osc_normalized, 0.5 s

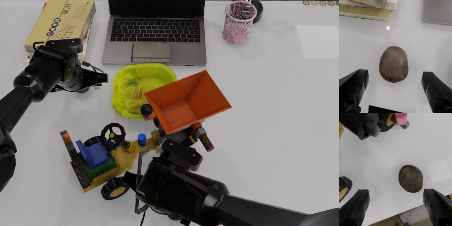R 245 -30 69, 24 0 -97, -45 -89 -11, 68. L 561 185 41, 48 2 -88, 4 -100 0, 67. Camera 6 -37 726, 56 -1 -83, -1 -100 0

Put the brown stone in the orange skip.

[-0.028, -0.007, -0.047, -0.022, 0.003, -0.031, -0.53, 0.003, -0.001, 0.001, -0.003, -0.003, -0.001, -0.53]
